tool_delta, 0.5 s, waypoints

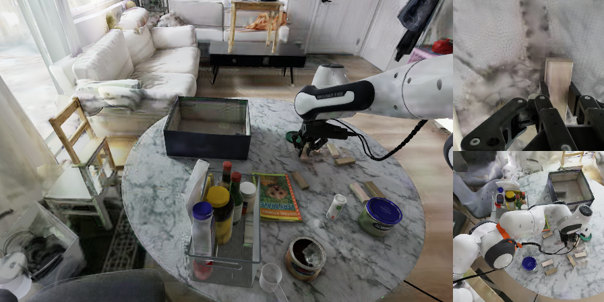R 328 581 722, 0 100 0, -100 0 8, 25. Camera 597, 3 63 78, 100 -5 0

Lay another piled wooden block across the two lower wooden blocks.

R501498447500498498475
